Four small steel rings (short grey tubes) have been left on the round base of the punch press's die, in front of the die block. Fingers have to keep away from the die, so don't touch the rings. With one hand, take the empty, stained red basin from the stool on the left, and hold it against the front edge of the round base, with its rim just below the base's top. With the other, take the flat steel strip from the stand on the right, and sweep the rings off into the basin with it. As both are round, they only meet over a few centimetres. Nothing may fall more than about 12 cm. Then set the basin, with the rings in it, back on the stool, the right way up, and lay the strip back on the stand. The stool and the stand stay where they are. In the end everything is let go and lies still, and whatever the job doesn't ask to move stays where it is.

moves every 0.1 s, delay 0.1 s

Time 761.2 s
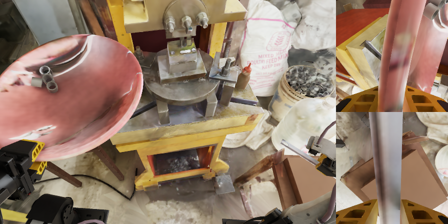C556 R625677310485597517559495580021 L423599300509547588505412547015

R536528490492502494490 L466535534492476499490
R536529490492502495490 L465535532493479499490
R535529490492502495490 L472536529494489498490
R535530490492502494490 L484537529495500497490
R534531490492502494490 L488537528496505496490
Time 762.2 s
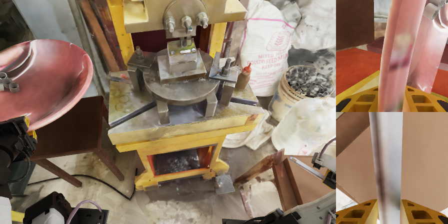C556 R645706305493600505564501577021 L394615323478550584488413548015

R521530491493501495490 L490544515499513494490
R515525494494500496490 L493544513499514494490
R511518496495500497490 L495544512501515494490
R510514497496499497490 L499544511502516493490
R510511498497499497490 L502545508502516492490
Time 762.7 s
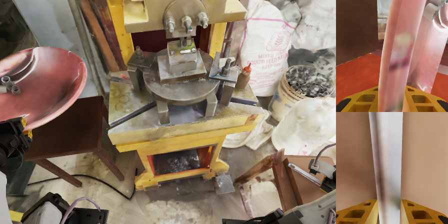C556 R648716303495600501565502576021 L382626329482551584491414550015

R510510498497500497490 L505547506502517491490
R510508498497500497490 L507547505502517491490
R509508498497500497490 L509546504503516491490
R509507498497500497490 L512545503504516491490
R507508497497500497490 L513543502505516490490
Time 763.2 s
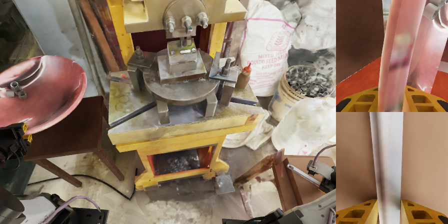C556 R649719303496600501565502576021 L371642334489551585495414551015

R507507497497500497514 L515543501504515490490
R507506497497500498510 L515541502505514490490
R506503497497500498521 L513536504506513491490
R505499497497500498513 L511532506507513491490
R505490497497500498513 L510529507507513491490
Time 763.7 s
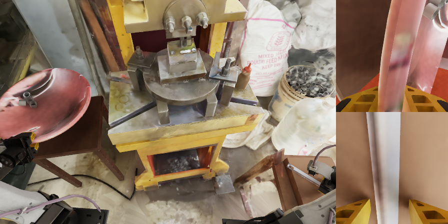C556 R649719303496600501565501576039 L366661336496553585497415552015

R505480497497500498507 L510528507508512492490
R505466497497500498500 L512528506508512492490
R507453498497500497500 L514530504508512490490
R513446501498500495500 L517532503507511489490
R516446502499500494500 L519532502507511489490
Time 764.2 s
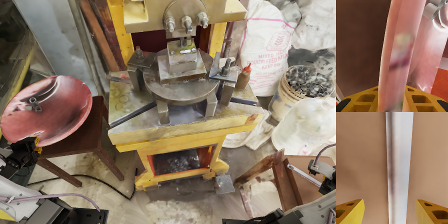C556 R647713302493600500565504576049 L359677340499552585500415552015

R512462500498500495500 L524525500507510489490
R508477498498500496500 L527518497507510489490
R505487497497500497500 L529511496507510489490
R504489497497500497500 L529509496508510490490
R505488497497500497500 L530507496508509490490
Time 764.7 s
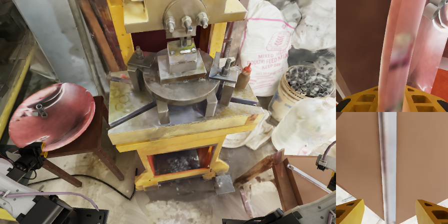C556 R650705304496600501565502576049 L357690341500552585501415552015

R505488497497500497500 L531506495507509489490
R506488498498500497500 L532502495507509487540
R506490500499500497500 L531498495507509488540
R503494500 L531499493504508487528
L533509486499505486500
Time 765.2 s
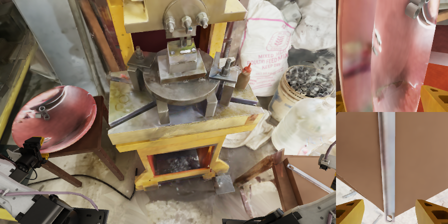C556 R651702303498600500565501576049 L356689344502545589507411545054

L532510485498503486500
L531511485497503486500
L530512485496502486500
L524510488497501489500
L506506480494496496510
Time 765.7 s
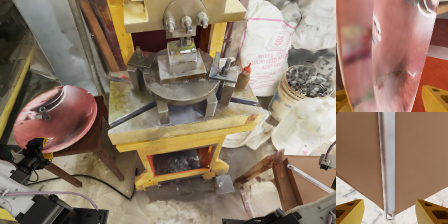C556 R651702303499600499565502576049 L362689342510544589502410544056

L490504470491491501510
L482495465491491505505
L477485470493493511500
L478482477495496513500
L485484482496498511500
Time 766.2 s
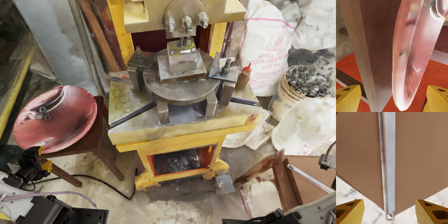C556 R651702303498600499565502576049 L362689330506550587492414550066

L490487485496499508500
L492487488497500508500
L492488491498500507500
L493489492498500507500
L495490493498500505500
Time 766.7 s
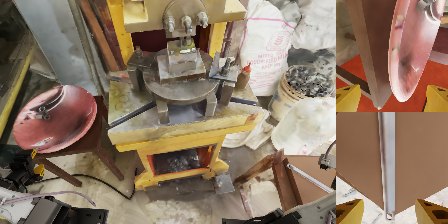C556 R651702303498600499565502576049 L360684325503552586495415552066

L495489493498500505500
L495489494499500505500
L495490495499500505500
L496492496499500504500
L497494498499500504500
